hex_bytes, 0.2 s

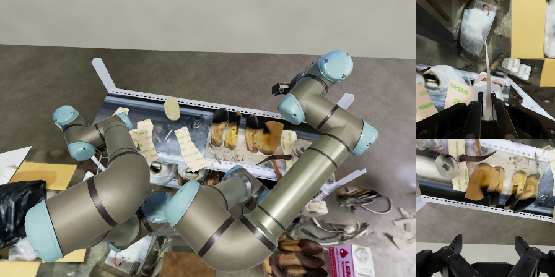R 312 657 555, -1 88 47, -100 0 -1, 88. L -484 959 441, 0 100 0, -100 0 3, 15. Camera 1605, 1 88 48, 100 -2 0

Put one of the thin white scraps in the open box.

800800800800800800000995A4A8AC7FF7FE7F1F25
